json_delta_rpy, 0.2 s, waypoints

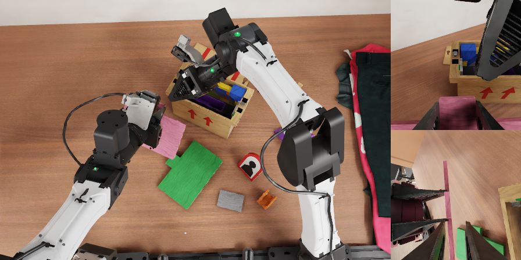R 382 66 191, -20 78 -60, 54 -42 -73, 20. L 358 115 176, 80 -42 -42, -46 -89 1, 35. Camera 24 31 896, 36 -1 -93, -4 -100 0

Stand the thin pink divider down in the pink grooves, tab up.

{"right": {"position": {"x": -0.5, "y": 3.6, "z": 26.3}, "rotation": {"roll": 2.6, "pitch": -3.6, "yaw": 0.8}, "grip": 0.21}, "left": {"position": {"x": -2.8, "y": -7.3, "z": 16.4}, "rotation": {"roll": -2.0, "pitch": -3.0, "yaw": -1.4}, "grip": 0.00}}
